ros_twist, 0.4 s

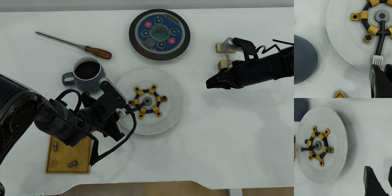R 389 -184 88, 16 64 -76, 27 -76 -59, 26. L 319 89 82, 45 -38 -81, -77 -62 -13, 12. Camera 8 34 863, 41 -4 -91, -5 -100 2

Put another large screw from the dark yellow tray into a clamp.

right_twist: {linear: {x: 0.000, y: 0.000, z: 0.000}, angular: {x: 0.00, y: 0.00, z: 0.00}}
right_gripper: {position: 0.026}
left_twist: {linear: {x: 0.043, y: -0.087, z: 0.000}, angular: {x: -0.44, y: -0.19, z: 0.49}}
left_gripper: {position: 0.004}
